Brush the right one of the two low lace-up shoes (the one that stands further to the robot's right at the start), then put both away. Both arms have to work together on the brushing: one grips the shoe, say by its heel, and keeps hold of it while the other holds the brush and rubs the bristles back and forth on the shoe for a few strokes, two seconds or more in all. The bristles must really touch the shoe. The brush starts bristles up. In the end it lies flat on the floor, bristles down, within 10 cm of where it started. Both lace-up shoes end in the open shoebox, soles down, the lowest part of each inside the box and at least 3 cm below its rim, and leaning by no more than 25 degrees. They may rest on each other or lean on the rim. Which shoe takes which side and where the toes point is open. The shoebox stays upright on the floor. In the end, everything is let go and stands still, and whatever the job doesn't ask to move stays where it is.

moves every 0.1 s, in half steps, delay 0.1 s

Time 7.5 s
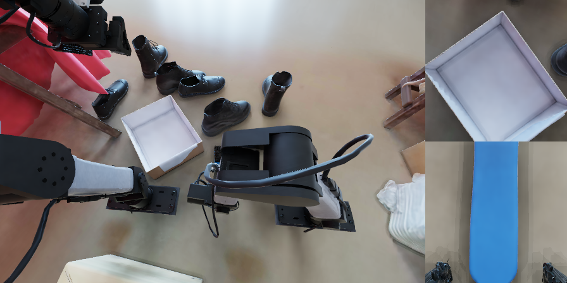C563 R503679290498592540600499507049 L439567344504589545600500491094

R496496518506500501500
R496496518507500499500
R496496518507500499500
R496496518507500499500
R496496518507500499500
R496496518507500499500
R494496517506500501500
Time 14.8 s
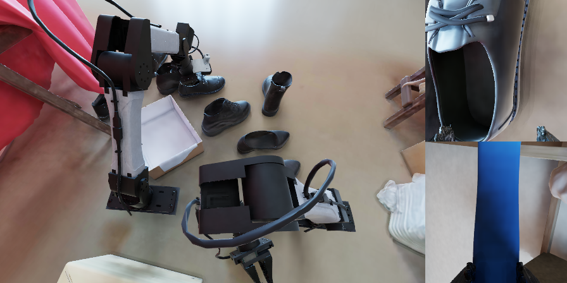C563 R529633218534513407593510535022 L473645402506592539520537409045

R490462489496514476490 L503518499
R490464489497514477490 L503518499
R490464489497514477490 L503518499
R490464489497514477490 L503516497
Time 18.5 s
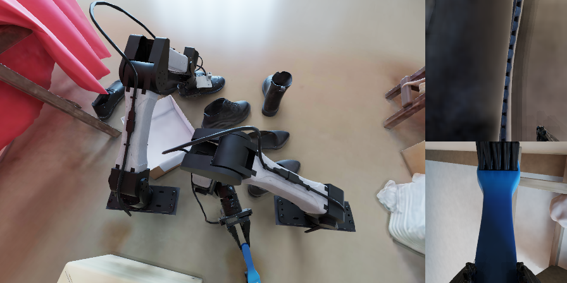C563 R520654239528519406595507530023 L473671407503593537517536408045

R480542535551502514500 L500488515
R479532532551504514500 L500488515
R480528530551506512500 L500488515
R482530529552508511500 L499488517
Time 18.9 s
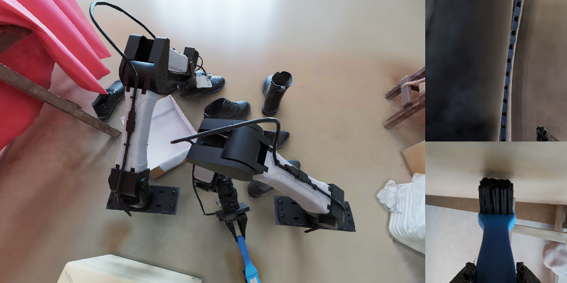C563 R518662244526543413594510532023 L473671408503593538517537408045

R482530525552508511500 L497490512
R480530524553508513500 L497494503
R479528521552508515500
R478528519552508515500
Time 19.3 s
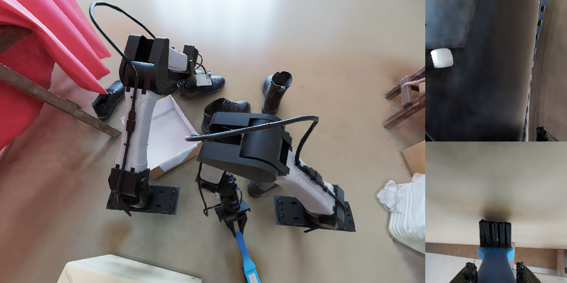C563 R517666248520564425594508532023 L473670410503592539517538409045

R478526519552508515500
R477524516553508518500
R478520514553510518500
R479516512553510518500
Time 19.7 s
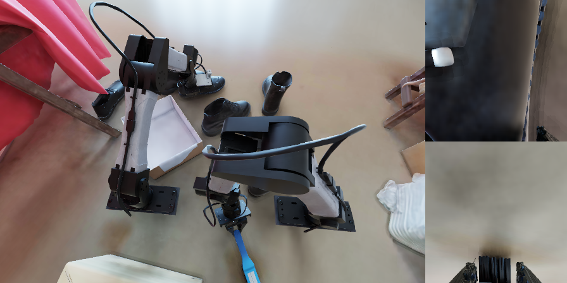C563 R515670249514581443594507533023 L473670410503592539518538409045

R482512511551510519500
R482506510551512519500
R483502508550512520500
R483498508548514520500
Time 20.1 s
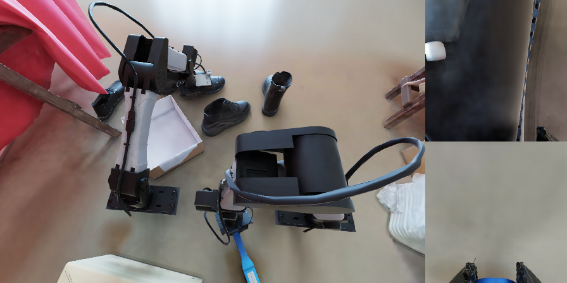C563 R515673249507593464593506535023 L472670409504592538518537409045

R485498509545514518500
R488496508538514517500
R486496507526514514530
R489494506515512511530
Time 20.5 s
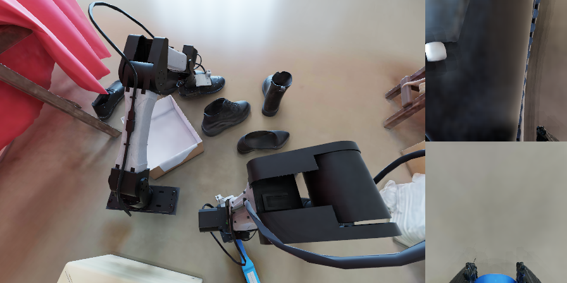C563 R514674250501599485593504536029 L472670409504593538518536409045

R489492506507510510517
R492490503503508508500
R494490499501506507500
R495490498501506507500
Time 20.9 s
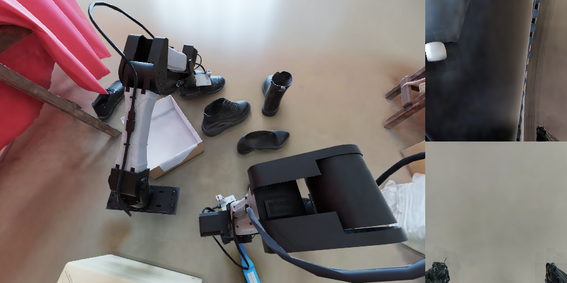C563 R513674251499599490594505534052 L472670409504593538518537409045

R496500494501506507500
R497508492502504505500
R501510474507504508500
R507510459512504508500
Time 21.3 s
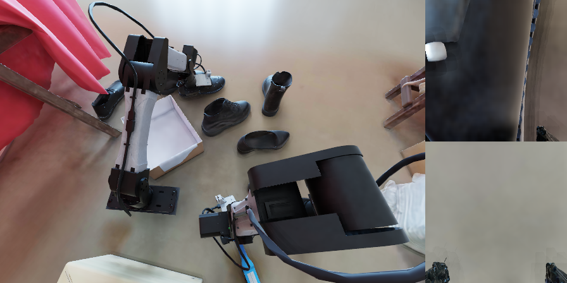C563 R512674250497600491594506533052 L472670409504592538518537409045

R524508452518506504500
R536506455522510499500
R541506468526514496500
R544506476527516493500
